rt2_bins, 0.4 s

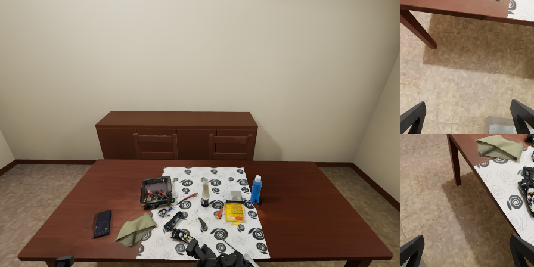R 547 95 223, 36 69 -63, 89 -46 -1, 89. L 470 461 222, 52 6 -85, 12 -99 0, 89. Base. Head 0 27. Camera 146 61 955, 89 0 -45, 0 -100 0

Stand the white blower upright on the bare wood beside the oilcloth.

0 132 138 135 131 125 132 3 119 147 136 129 136 130 3 128 128 128 128 128
